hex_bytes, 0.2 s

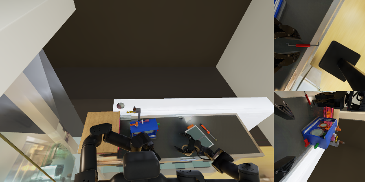R 328 1062 465, -77 34 54, 48 -24 84, 103. L 85 1119 367, 0 100 0, -85 0 -53, 35. Camera 1179, 1 73 68, 100 -2 0

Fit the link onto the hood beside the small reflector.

60280366C76B85492B010800800800800800800A75
